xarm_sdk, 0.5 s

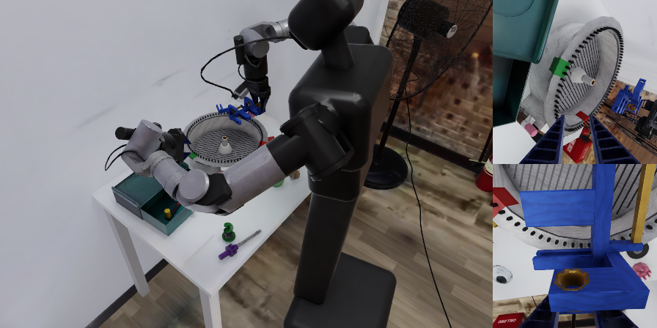R 342 -270 170, -7 0 -100, 91 -40 -6, 33. L 448 85 192, 7 -75 -66, 26 -62 74, 31. Camera -151 858 1044, 31 -65 -70, -90 -44 1
right.set_servo_cartesian([341.8, -270.2, 170.2, -176.3, 1.7, 66.5])
right.set_gripper_position(275)
left.set_servo_cartesian([447.9, 84.9, 191.7, 131.8, 8.7, 13.0])
left.set_gripper_position(251)

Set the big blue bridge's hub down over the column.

right.set_servo_cartesian([378.4, -219.7, 177.0, -177.5, 0.1, 82.5])
right.set_gripper_position(0)
left.set_servo_cartesian([463.4, 68.9, 206.2, 126.4, 14.7, 13.4])
left.set_gripper_position(246)
